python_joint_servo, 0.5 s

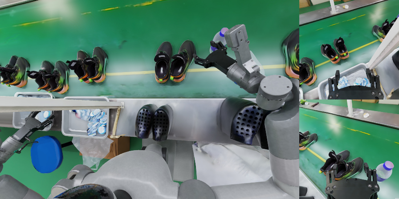R joints 24 71 -9 -105 75 50 21, 512 -247 312, 66 58 -48, 61 -78 -13, 70. L joints 71 47 -107 -122 -57 58 -63, 254 430 365, 76 -29 -59, -36 -93 0, 70. Camera 306 -193 876, 4 26 -96, 3 -96 -26
right.servo_j([0.424, 1.238, -0.150, -1.834, 1.305, 0.865, 0.368])
right.gripper.move(0.070)
left.servo_j([1.237, 0.829, -1.872, -2.126, -0.994, 1.014, -1.108])
left.gripper.move(0.070)

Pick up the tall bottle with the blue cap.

right.servo_j([0.739, 1.332, -0.545, -1.771, 1.388, 0.828, 0.189])
